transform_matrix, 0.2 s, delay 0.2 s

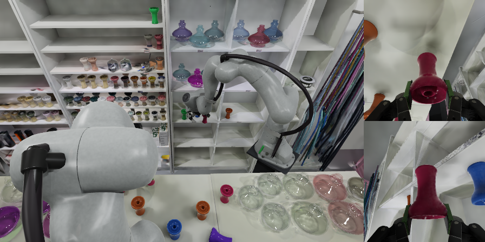R 559 -602 103, -6 -64 -77, 99 -10 0, 55. L 307 162 316, -16 -27 -95, 82 -57 2, 55. Camera -206 473 1136, 53 -55 -65, -72 -69 0
right matrix: 0.079 0.995 -0.062 0.559 0.764 -0.101 -0.637 -0.602 -0.640 0.003 -0.768 0.103; gripper: 0.055
left matrix: 0.542 0.824 -0.164 0.307 0.780 -0.566 -0.265 0.162 -0.311 0.016 -0.950 0.316; gripper: 0.055

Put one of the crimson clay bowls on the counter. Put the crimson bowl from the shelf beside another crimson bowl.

right matrix: 0.113 0.989 -0.091 0.545 0.758 -0.145 -0.636 -0.594 -0.642 0.003 -0.767 0.117; gripper: 0.015
left matrix: 0.530 0.831 -0.168 0.316 0.792 -0.556 -0.253 0.157 -0.304 0.001 -0.953 0.307; gripper: 0.015
